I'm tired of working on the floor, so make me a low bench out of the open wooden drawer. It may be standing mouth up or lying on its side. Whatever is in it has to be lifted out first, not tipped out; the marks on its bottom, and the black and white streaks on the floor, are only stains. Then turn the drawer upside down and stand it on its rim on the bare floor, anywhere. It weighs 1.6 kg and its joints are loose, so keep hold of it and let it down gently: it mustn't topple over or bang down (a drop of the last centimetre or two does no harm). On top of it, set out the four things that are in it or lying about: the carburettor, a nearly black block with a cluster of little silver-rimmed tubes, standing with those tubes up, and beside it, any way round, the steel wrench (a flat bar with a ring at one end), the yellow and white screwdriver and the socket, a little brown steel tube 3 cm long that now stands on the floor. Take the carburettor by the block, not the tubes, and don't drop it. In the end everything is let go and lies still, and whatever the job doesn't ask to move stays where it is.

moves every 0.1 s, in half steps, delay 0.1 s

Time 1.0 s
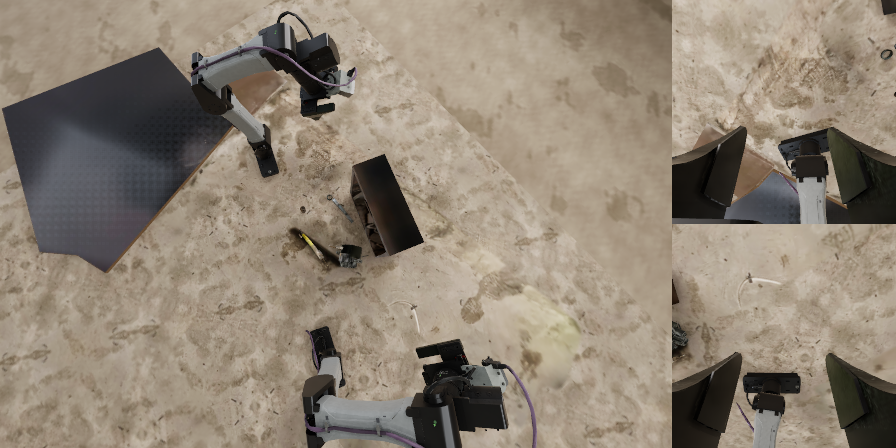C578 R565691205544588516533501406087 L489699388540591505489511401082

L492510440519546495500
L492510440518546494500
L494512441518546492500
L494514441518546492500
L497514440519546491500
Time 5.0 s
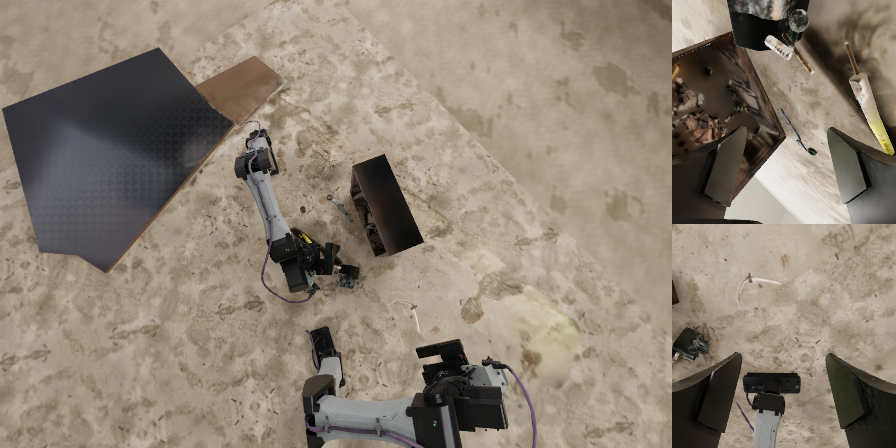C578 R565691205544588516533501406087 L496746282561579503421561504082

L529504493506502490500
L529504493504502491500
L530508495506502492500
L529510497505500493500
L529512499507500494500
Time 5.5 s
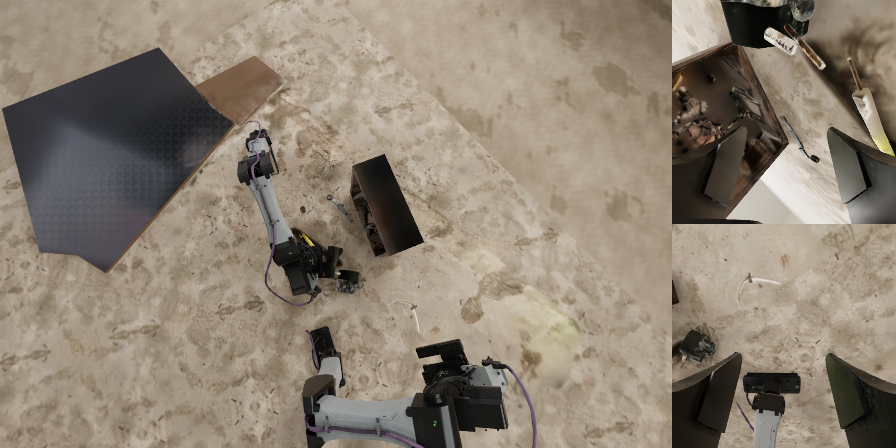C578 R565691205544588516533501406087 L498749280563578502422563506082

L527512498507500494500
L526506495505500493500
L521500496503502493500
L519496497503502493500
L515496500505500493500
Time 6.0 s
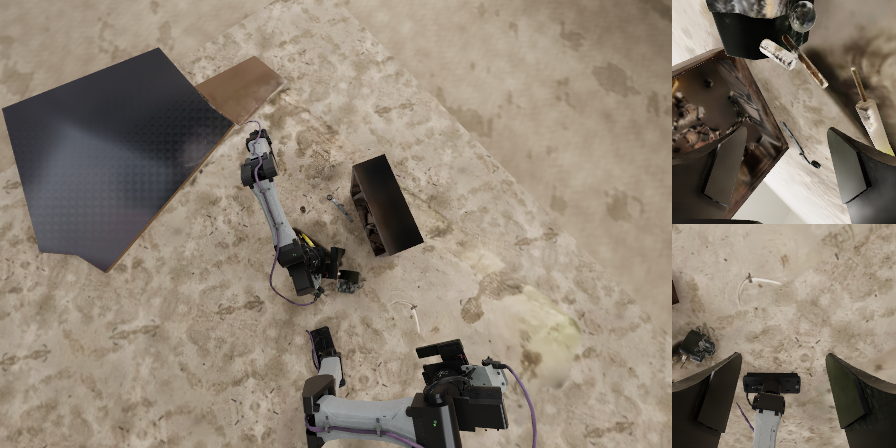C578 R565691205544588516533501406087 L500751280563578503422563506082

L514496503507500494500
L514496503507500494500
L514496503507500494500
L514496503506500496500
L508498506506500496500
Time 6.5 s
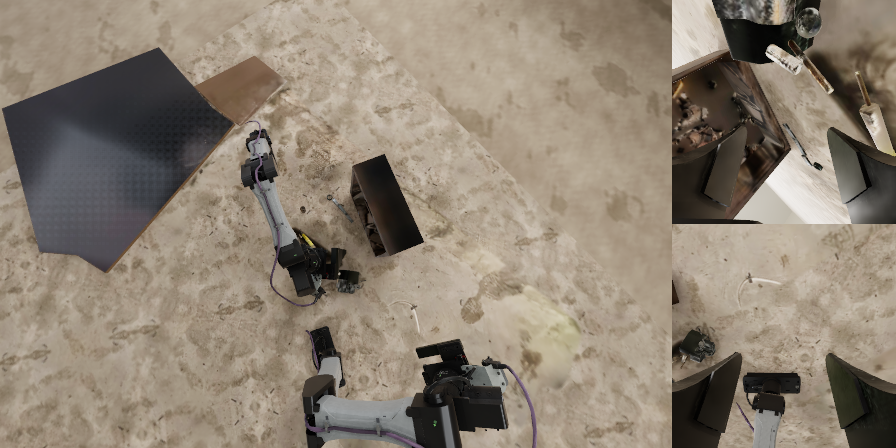C578 R565691205544588516533501406087 L501751279564577503423564506082

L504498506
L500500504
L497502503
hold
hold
